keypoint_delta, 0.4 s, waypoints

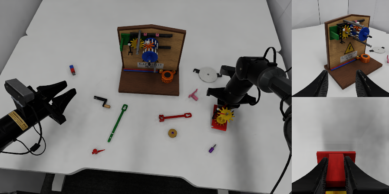R 265 634 331, -1 100 2, 97 2 -25, 18. L -216 481 304, 62 17 76, 77 -1 -63, 32. Camera 702, 0 87 50, 100 0 0

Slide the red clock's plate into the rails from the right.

R463466503503444639466454647 L500500500504500497497500503
